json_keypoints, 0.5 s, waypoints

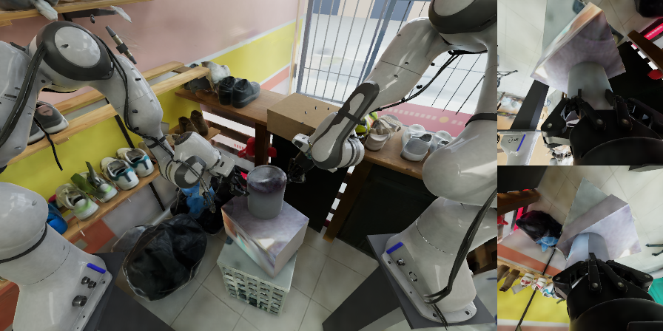R 362 -186 -43, 4 42 -91, -99 -9 -9, 0. L 344 -5 -53, 5 -56 -83, 100 6 2, 61. Camera -235 0 624, 73 -3 -69, -6 -100 -2
{"right": {"points": [357.6, -236.8, 65.6, 372.3, -185.3, -42.3, 352.5, -187.2, -44.0]}, "left": {"points": [338.6, 62.5, 45.9, 384.7, -2.3, -52.6, 304.3, -7.4, -53.9]}}

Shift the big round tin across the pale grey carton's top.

{"right": {"points": [355.8, -234.5, 65.1, 371.6, -184.3, -43.2, 351.3, -185.8, -45.0]}, "left": {"points": [338.1, 62.5, 47.5, 384.2, -1.9, -51.4, 303.5, -7.2, -52.4]}}
